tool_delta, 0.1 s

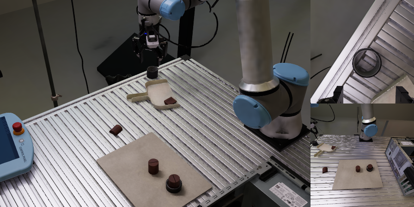R -25 806 1297, 0 100 -1, 93 0 -36, 66. Camera 891, 0 62 79, 100 0 0

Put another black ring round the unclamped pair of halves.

R505498499500501501501
